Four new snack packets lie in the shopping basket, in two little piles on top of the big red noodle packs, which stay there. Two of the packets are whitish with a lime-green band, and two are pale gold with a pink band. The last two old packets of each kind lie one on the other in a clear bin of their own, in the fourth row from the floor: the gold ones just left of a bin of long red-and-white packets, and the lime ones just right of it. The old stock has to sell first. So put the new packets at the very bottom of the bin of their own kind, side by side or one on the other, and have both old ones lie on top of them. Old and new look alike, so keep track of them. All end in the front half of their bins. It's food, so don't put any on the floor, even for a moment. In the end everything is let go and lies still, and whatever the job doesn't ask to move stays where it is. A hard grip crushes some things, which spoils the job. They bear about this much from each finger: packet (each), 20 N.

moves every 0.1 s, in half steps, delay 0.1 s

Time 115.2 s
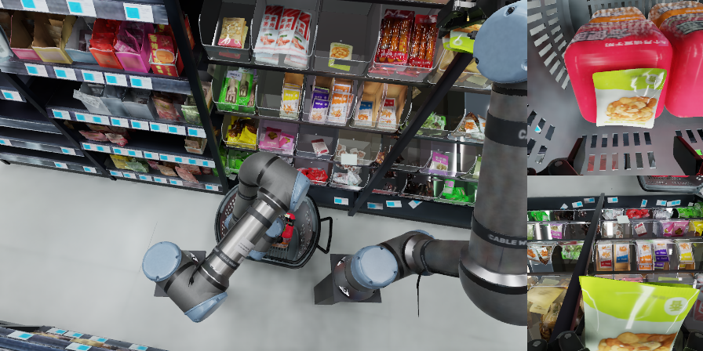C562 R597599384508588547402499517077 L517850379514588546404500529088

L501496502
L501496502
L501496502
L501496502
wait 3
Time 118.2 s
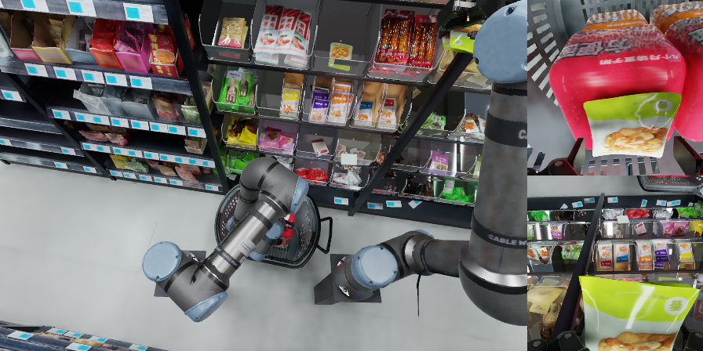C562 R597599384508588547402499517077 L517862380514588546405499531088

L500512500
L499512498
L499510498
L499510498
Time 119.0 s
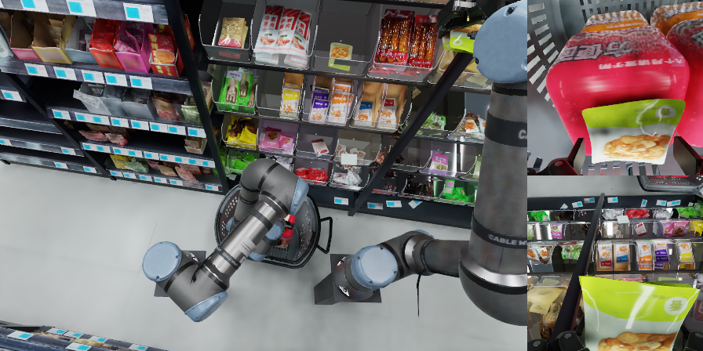C562 R597599384508588547402499517077 L517864380514588546405499531088

L500504500
L500504500
L499504498500502500490
L499502498500502500490
L500502500500502500490
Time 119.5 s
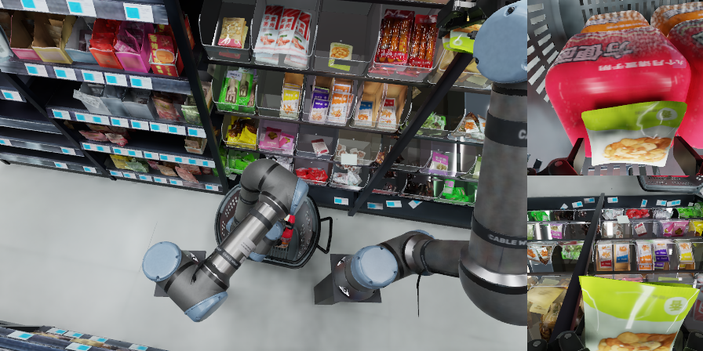C562 R597599384508588547402499517077 L517865380514588546405499531088

hold
hold
hold
hold
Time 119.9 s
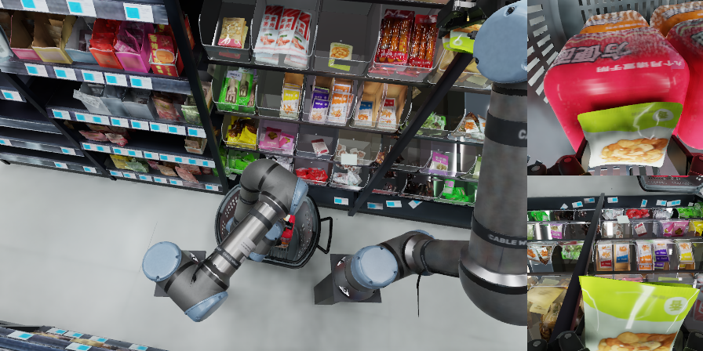C562 R597599384508588547402499517077 L517865380514588546405499532078

hold
L500498500500500500510
L500498500500500500510
L500498500500500500510
L500500500500500500510
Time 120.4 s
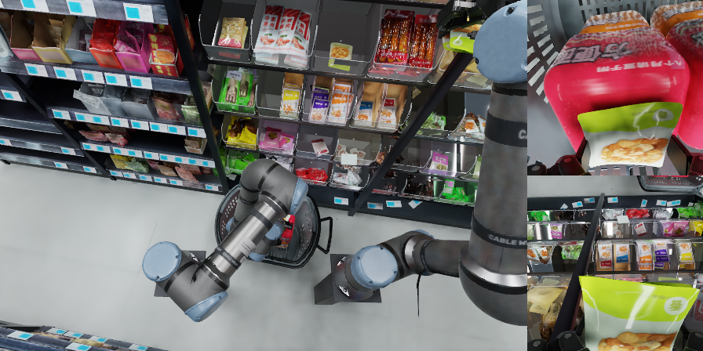C562 R597599384508588547402499517077 L517865380514588546405499532078

L500498500500500500494
L500498500500500500489
L500498500500500500489
L500498500500500500489
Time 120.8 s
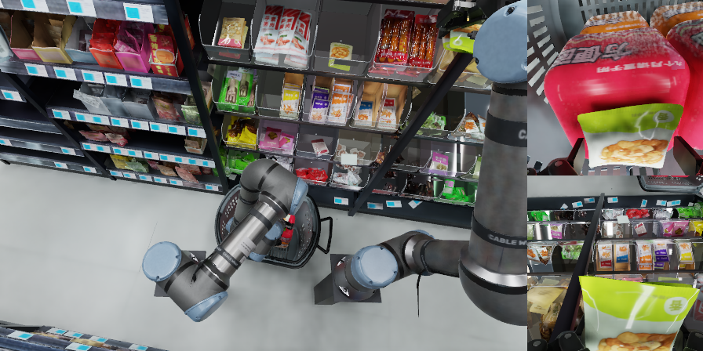C562 R597599384508588547402499517077 L517865380514588545405499532085

L500500500500500500495
hold
hold
hold
L500500500500500500511
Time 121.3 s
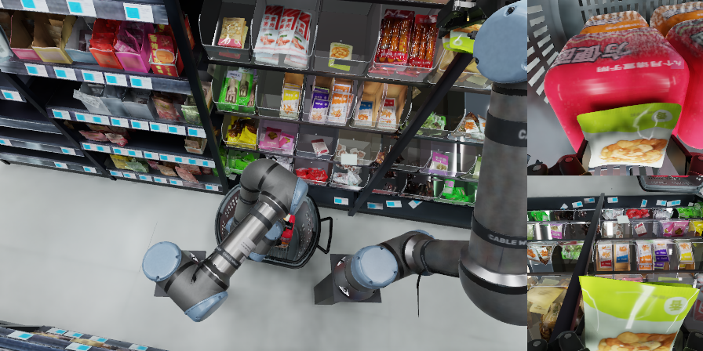C562 R597599384508588547402499517077 L517865380514588545405499532077

L500500500500500500511
L500500500500500500511
L500500500500500500511
L500500500500500500494
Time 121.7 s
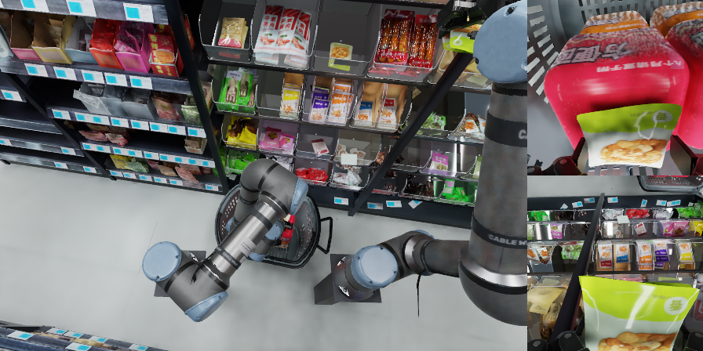C562 R597599384508588547402499517077 L517865380514588545405499532085

L500500500500500500489
L500500500500500500489
L500500500500500500489
L500500500500500500495
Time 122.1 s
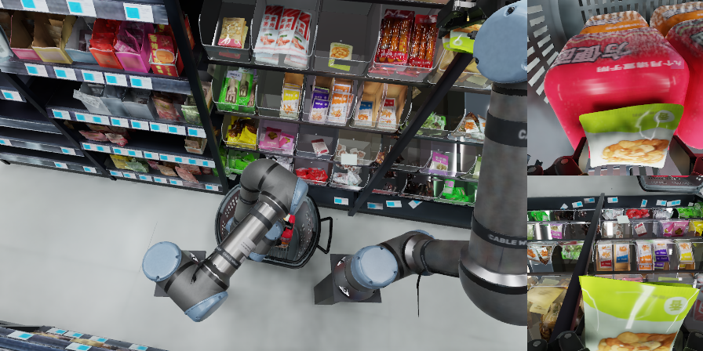C562 R597599384508588547402499517077 L517865380514588545405499532079

hold
hold
hold
L500500500500500500511
L500500500500500500511
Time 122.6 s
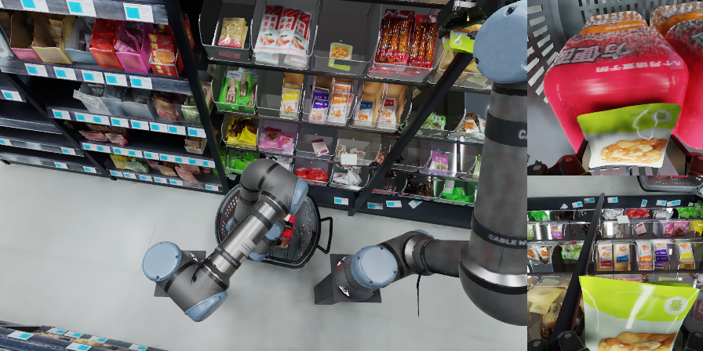C562 R597599384508588547402499517077 L517865380514588545405499532077

L500500500500500500511
L500500500500500500511
L500500500500500500493
L500500500500500500488
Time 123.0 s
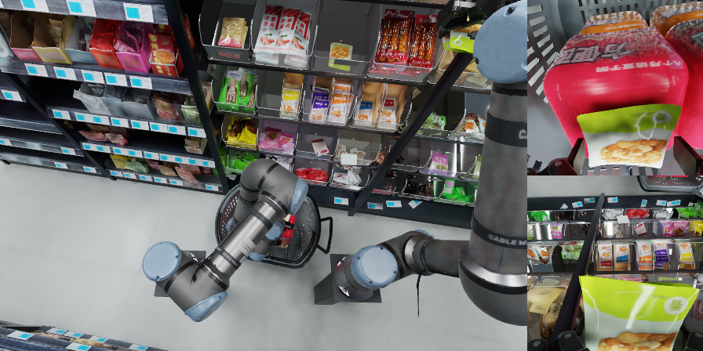C562 R597599384508588547402499517077 L517865380514588545405499532088

L500500500500500500488
L500500500500500500488
L500500500500500500495
hold
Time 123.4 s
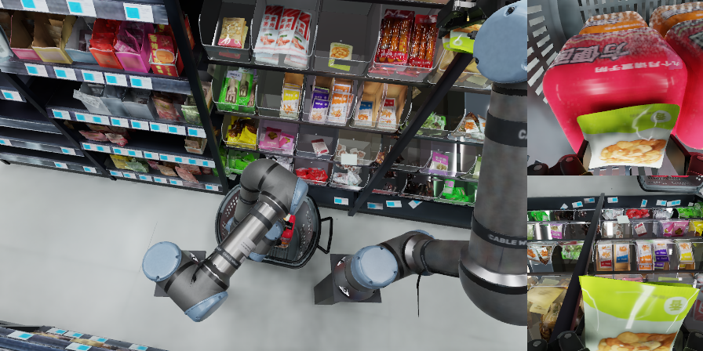C562 R597599384508588547402499517077 L517865380514588545405499532076

hold
hold
L500500500500500500512
L500500500500500500512
